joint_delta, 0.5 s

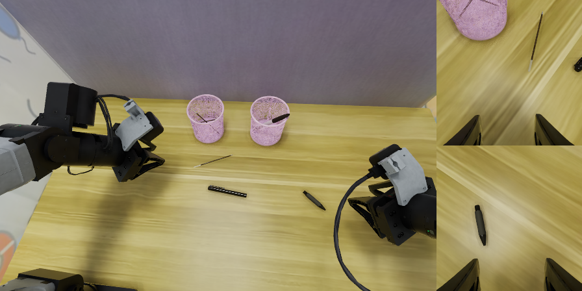R joints -6 52 29 -38 -24 -35, 224 -234 99, 49 35 -80, 58 -82 -1, 49. L joints -2 76 40 -26 29 41, 290 188 91, 38 -50 -78, -78 -63 2, 41. Camera 59 -5 550, 49 10 -86, 10 -99 -6

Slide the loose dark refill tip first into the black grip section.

R529537404617441443491 L467613471617583585491
